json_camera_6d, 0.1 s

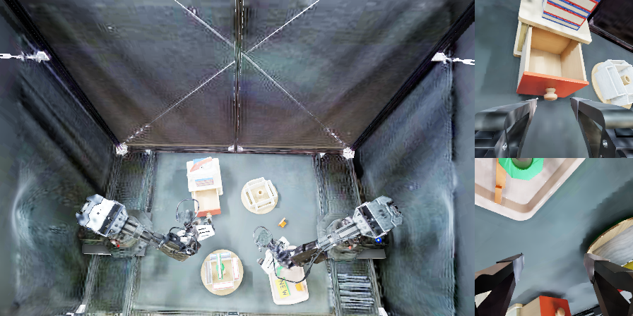R 109 398 1114, -46 23 86, -63 60 -50, 61. L -140 262 1141, 19 -35 92, 92 -27 -29, 41. Camera 1256, 2 -44 -90
{"right": {"position": [0.109, 0.398, 1.114], "rotation": [0.629, 0.765, 0.134, -0.626, 0.602, -0.496], "gripper": 0.061}, "left": {"position": [-0.140, 0.262, 1.141], "rotation": [-0.348, -0.897, -0.271, 0.918, -0.266, -0.295], "gripper": 0.041}}

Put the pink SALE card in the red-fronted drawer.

{"right": {"position": [0.127, 0.425, 1.093], "rotation": [0.577, 0.805, 0.139, -0.693, 0.572, -0.438], "gripper": 0.061}, "left": {"position": [-0.135, 0.252, 1.116], "rotation": [-0.343, -0.925, -0.160, 0.916, -0.292, -0.277], "gripper": 0.042}}
